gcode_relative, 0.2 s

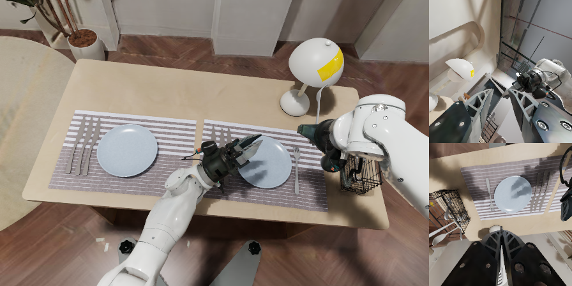R 496 -301 257, 42 -3 -90, 18 98 6, 4. L 496 -158 231, 37 -75 54, -82 1 58, 29. Camera 148 9 849, 48 -7 -88, 1 -100 9

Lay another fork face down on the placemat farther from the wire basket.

T1 G91 G1 X0.0 Y13.0 Z-5.5 A-4.8 B-4.5 C5.5 S0.0
T2 G91 G1 X0.0 Y0.0 Z0.0 A0.0 B0.0 C0.0 S28.2
